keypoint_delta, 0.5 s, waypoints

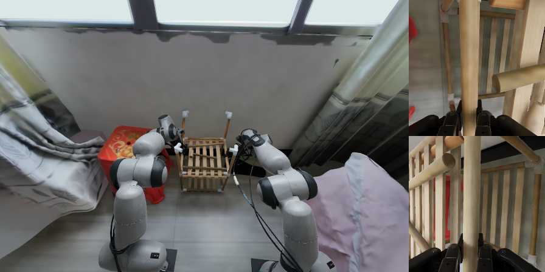R 188 1041 720, -72 69 7, 69 72 1, 21. L -137 1040 728, 30 94 -17, 95 -29 5, 20. Camera 1337, 2 75 66, 100 -3 0

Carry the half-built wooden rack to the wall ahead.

R500513505515515499485485499 L501512499481506501520494503
